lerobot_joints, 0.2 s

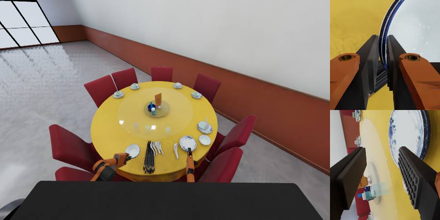R joints 87 -101 -103 -56 57 -30 34, 452 -195 129, 93 -16 -34, -33 6 -94, 35. L joints -71 -85 123 -120 14 72 -106, 393 276 131, 48 -14 -87, 84 -24 50, 8. Torso joints 132. Base. Camera 54 3 958, 73 0 -68, 1 -100 1
{"right_j1.pos": 87.4, "right_j2.pos": -100.5, "right_j3.pos": -102.7, "right_j4.pos": -55.9, "right_j5.pos": 56.8, "right_j6.pos": -29.8, "right_j7.pos": 33.9, "right_grip.pos": 48, "left_j1.pos": -70.7, "left_j2.pos": -84.8, "left_j3.pos": 123.1, "left_j4.pos": -119.6, "left_j5.pos": 14.3, "left_j6.pos": 71.9, "left_j7.pos": -106.3, "left_grip.pos": 10, "t1.pos": 131.7, "forward.pos": 0.0, "left.pos": 0.0, "turn_left.pos": 0.0}

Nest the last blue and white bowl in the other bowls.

{"right_j1.pos": 87.4, "right_j2.pos": -100.5, "right_j3.pos": -102.7, "right_j4.pos": -55.9, "right_j5.pos": 56.8, "right_j6.pos": -29.8, "right_j7.pos": 33.9, "right_grip.pos": 50, "left_j1.pos": -70.7, "left_j2.pos": -84.8, "left_j3.pos": 123.1, "left_j4.pos": -119.6, "left_j5.pos": 14.3, "left_j6.pos": 71.9, "left_j7.pos": -106.3, "left_grip.pos": 1, "t1.pos": 131.7, "forward.pos": 0.0, "left.pos": 0.0, "turn_left.pos": -0.7}
